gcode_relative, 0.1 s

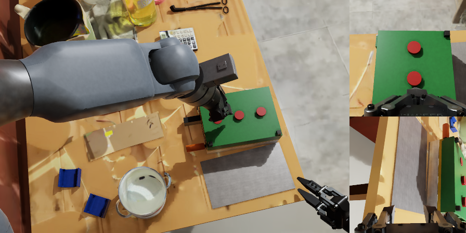R 291 -252 37, 63 58 -51, 49 21 84, 41. L 454 -81 101, 7 -42 -91, -98 -18 0, 0. Camera 158 -8 868, 35 8 -93, 3 -100 -7

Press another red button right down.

T1 G91 G1 X-0.5 Y-9.4 Z12.6 A-0.4 B0.0 C0.0 S46.1
T2 G91 G1 X0.4 Y-10.5 Z-4.0
